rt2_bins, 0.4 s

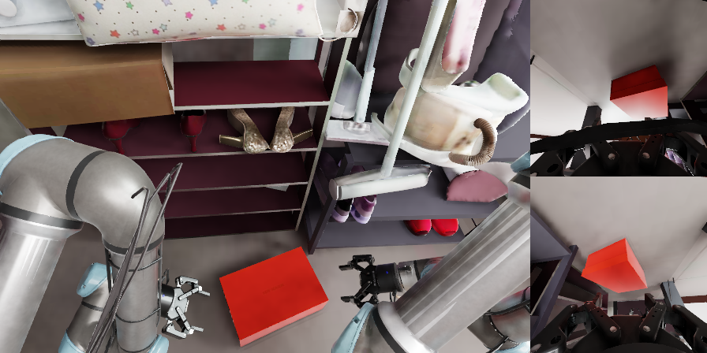R 335 -300 219, 15 80 -58, -98 21 3, 87. L 292 99 216, -16 -76 -63, 98 -19 -2, 87. Camera 76 0 1121, 59 -10 -80, -11 -99 5

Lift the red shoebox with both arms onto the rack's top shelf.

0 127 131 101 131 125 138 0 98 112 101 127 127 123 0
